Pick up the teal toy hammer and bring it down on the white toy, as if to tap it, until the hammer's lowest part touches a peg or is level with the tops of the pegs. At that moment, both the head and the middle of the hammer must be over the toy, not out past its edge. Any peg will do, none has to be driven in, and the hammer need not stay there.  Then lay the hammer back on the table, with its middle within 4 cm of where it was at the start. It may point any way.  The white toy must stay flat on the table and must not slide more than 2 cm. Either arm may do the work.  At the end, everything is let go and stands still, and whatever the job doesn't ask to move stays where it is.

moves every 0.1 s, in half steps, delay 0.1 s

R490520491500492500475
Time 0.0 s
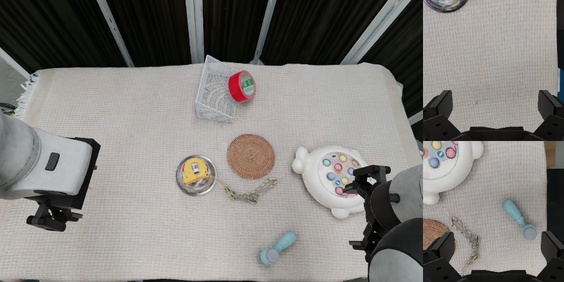C567 R564616258498600499491499400084e554528140 L439614269499600498491498400085e428528153

R479540480500482500475
R464572467502472499478
R455586461504464499487
R455602460504460499500
R455606461502458499500
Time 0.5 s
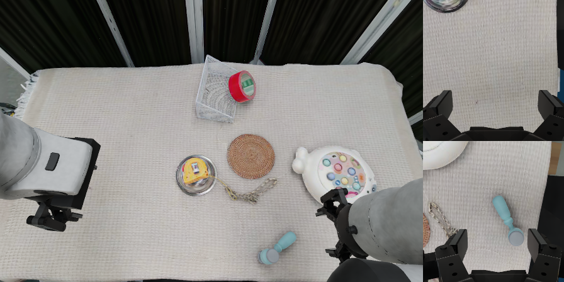C567 R555633249499600499518499402060e556529139 L439614269499600498491498400085e428528153

R462604467502460499500
R465598477497462499500
R485556493497480499500
R497516503
R503490507
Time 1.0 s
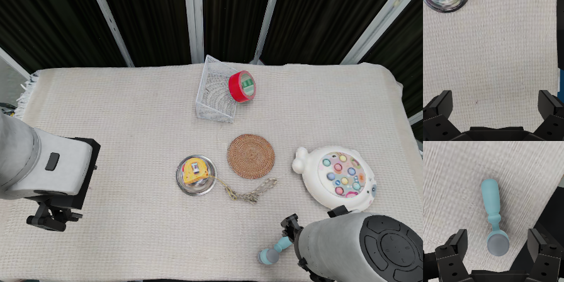C567 R548652244500600498541498409060e559526146 L439614269499600498491498400085e428528153

R501496497
hold
hold
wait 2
R509520507501494502500
R518542513503488501500
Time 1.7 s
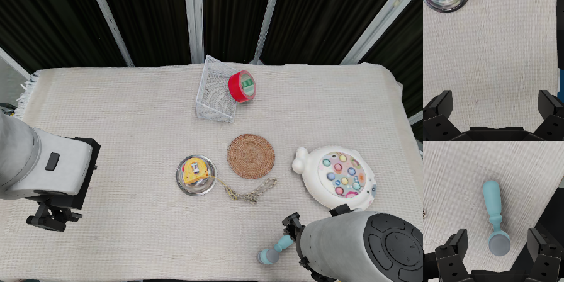C567 R550653245500600497544498410060e559524151 L439614269499600498491498400085e428528153

R524574519498484501500
R513550512500490500500
R505518507e513494529
R499488503e518504485
R501494497
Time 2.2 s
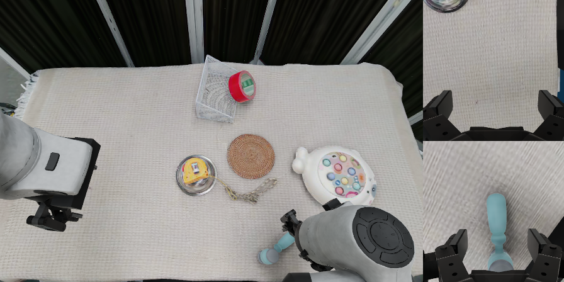C567 R552661247500600498550498413060e560521162 L439614269499600498491498400085e428528153

hold
hold
hold
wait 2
R501524502495496510500
R504546500491494523500
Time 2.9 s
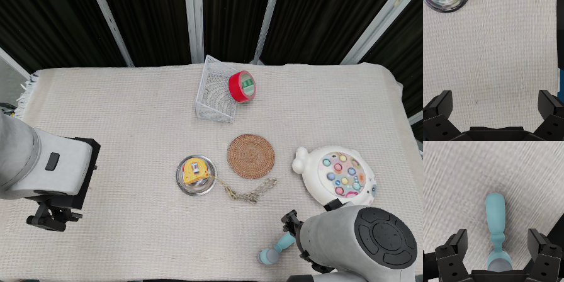C567 R552664246496600495551498414060e561521169 L439614269499600498491498400085e428528153

R506566504489494528500
R503566507490492525500
R496556506492496514500
R498548507
R497532503
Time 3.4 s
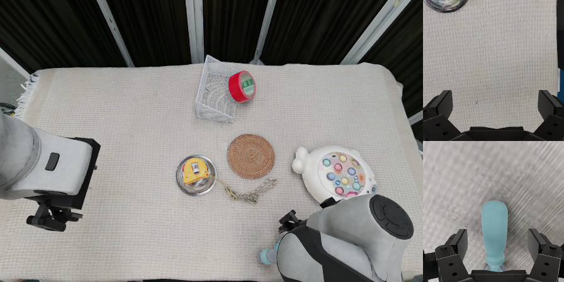C567 R553679247483598488554499416060e559521190 L439614269499600498491498400085e428528153

R496524501
R499510503
hold
hold
hold
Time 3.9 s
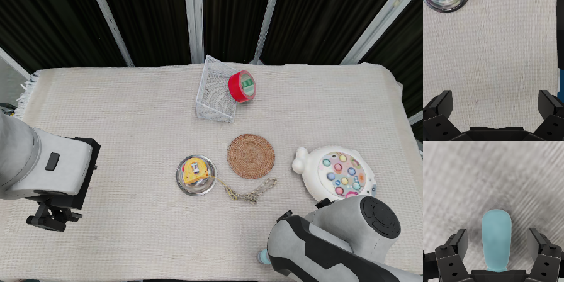C567 R553681247483598488554499416060e556522196 L439614269499600498491498400085e428528153

hold
hold
hold
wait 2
R500498500500500500460
R500498500500500500460
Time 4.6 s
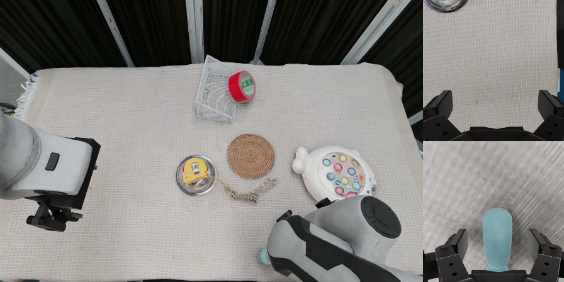C567 R553681247483598488554500416057e556522196 L439614269499600498491498400085e428528153

R500498500501500502460
R502500499500500500460
R500500500500500500461
R500500500500498500470
R500480500500500500473
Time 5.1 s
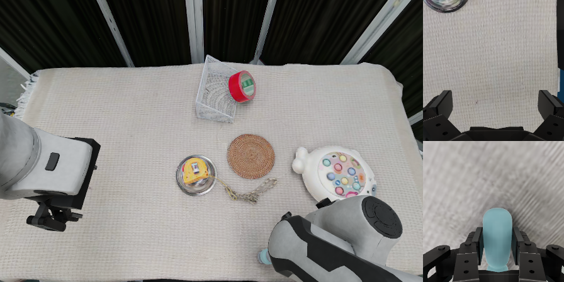C567 R553681247483598488554500416027e559521190 L439614269499600498491498400085e428528153

R500460500500500500473
R505424502501500502473
R510406503
R535404523501500497490
R552414540
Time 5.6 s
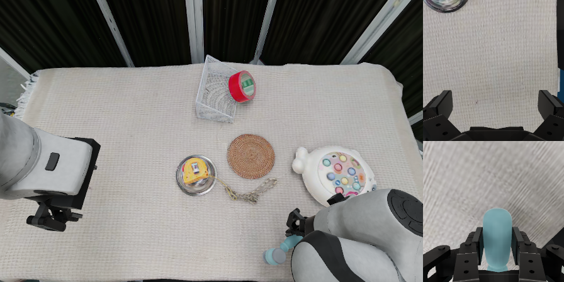C567 R557660250482598490554501416027e565520176 L439614269499600498491498400085e428528153

R579452562501500491490
R589478571503498490490
R593502576504498488490
R592504578505500490490
R592500578506500489490
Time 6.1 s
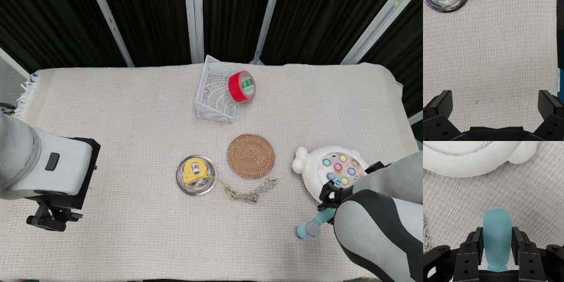C567 R577656267490599493554500416027e565521180 L439614269499600498491498400085e428528153

R593502576505500492490
R591504576505500492490
R590504579505498490490
R582504574505498490490
R577504567505500492490
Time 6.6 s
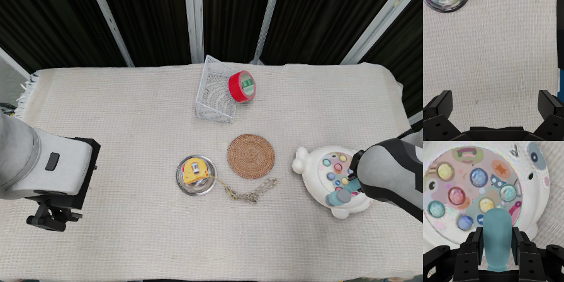C567 R601656286500600498554499416027e563524199 L439614269499600498491498400085e428528153

R566504556504500494490
R555504548504500494490
R537502535
R528502528
R514502514
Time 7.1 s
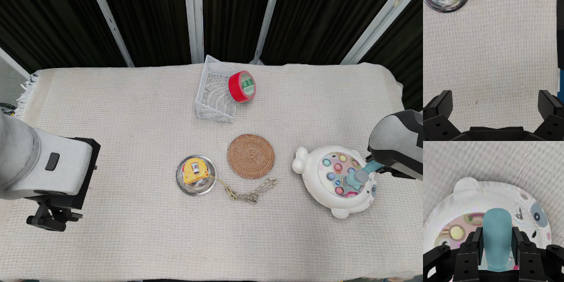C567 R614656297504600501554499416027e563528211 L439614269499600498491498400085e428528153

R505502507
hold
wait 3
R498512501
R498526501
R501532502
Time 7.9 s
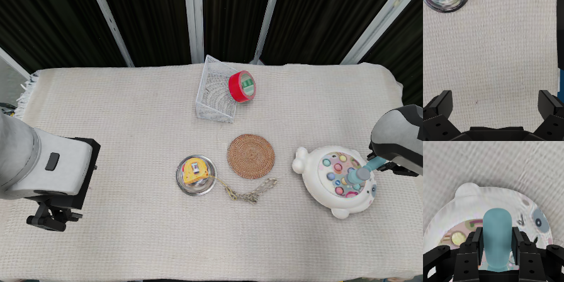C567 R614659297503600501554499416027e563529213 L439614269499600498491498400085e428528153

R501530504
R501520504
R501518502
R503514501
R501512502
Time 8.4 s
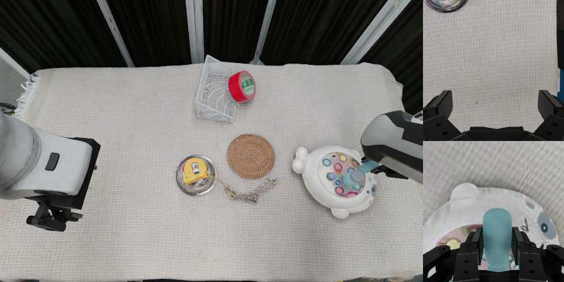C567 R615664297503600501554499416027e563531217 L439614269499600498491498400085e428528153

R501508502
R500508500
R500506500
R500504500
R500504500
R500504500
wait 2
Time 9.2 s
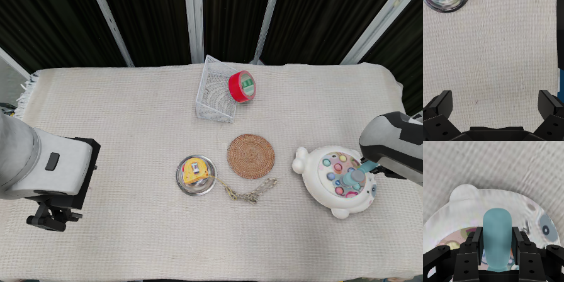C567 R615665298504600501554499416027e563531216 L439614269499600498491498400085e428528153

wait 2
R494478496
R490456491
R459444466
R435452441497500503490
R411478423494500507490
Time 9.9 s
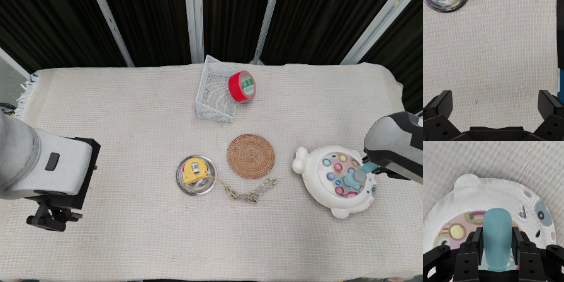C567 R604657290501600500555499416027e563526205 L439614269499600498491498400085e428528153

R412490422495500508490
R412494422495500508490
R407494420495500510490
R408494422494500511490
R411494423494500511490
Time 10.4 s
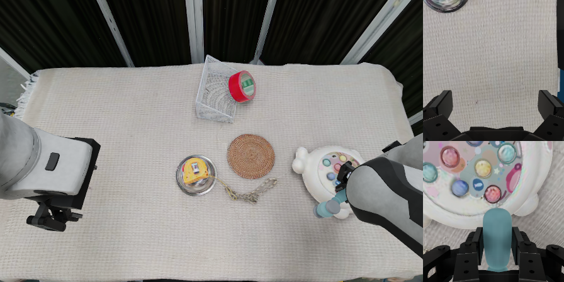C567 R580656269491599493555499416027e565521184 L439614269499600498491498400085e428528153

R411496425493500509490
R407496424495500508490
R415506430495502508490
R421514434497502510490
R441538452
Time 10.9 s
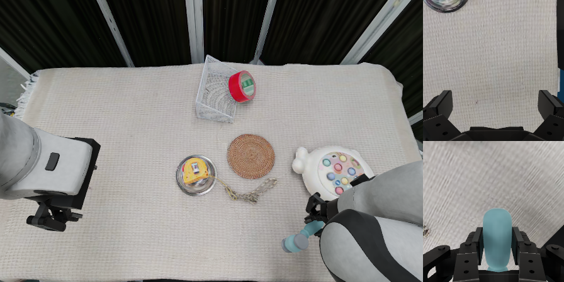C567 R560658252483598488555499416027e566520172 L439614269499600498491498400085e428528153

R452554465
R471566481
R485566493
R497556503
R500550504
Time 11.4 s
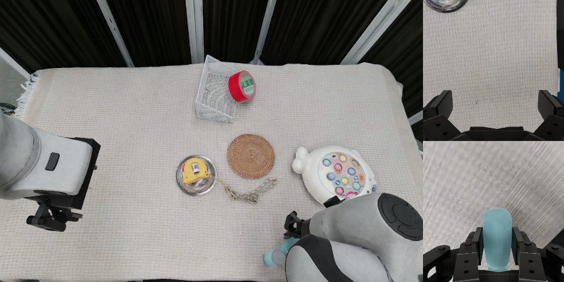C567 R553675246483598489554500416027e562521183 L439614269499600498491498400085e428528153

R496536506
R498530505
R500520504
R500512504
R498504505
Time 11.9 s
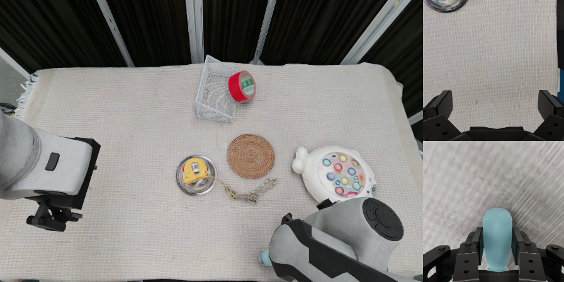C567 R553681246482598489554500416027e557522195 L439614269499600498491498400085e428528153

hold
hold
hold
R499500503499498498533
R499500503499498498533
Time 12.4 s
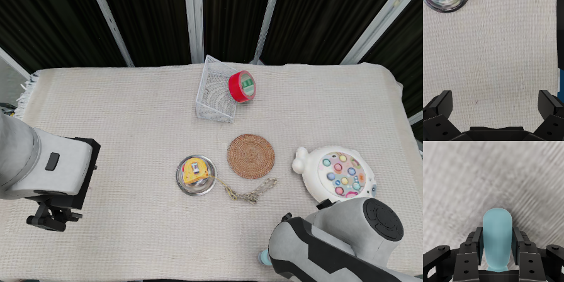C567 R553681246482598489554500416027e557522195 L439614269499600498491498400085e428528153

R499500503499500498533
R499498503500500500525
R501484502500500500517
R500470500500500500508
R499438498
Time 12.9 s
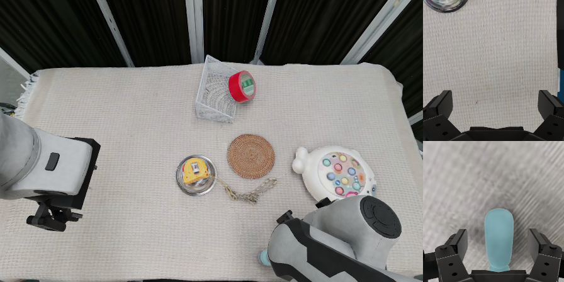C567 R553679247484598489555500416061e559522189 L439614269499600498491498400085e428528153

R500418496
R502398495
R500394496
R500412496
R503432497
